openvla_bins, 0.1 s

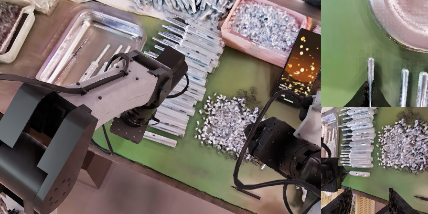R 164 48 662, -33 -25 91, 77 49 41, 40. L -74 43 854, -27 34 90, 33 -84 42, 5. Camera 813, 0 -41 -91

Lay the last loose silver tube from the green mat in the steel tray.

128 128 128 128 128 128 109 132 116 116 136 141 136 0
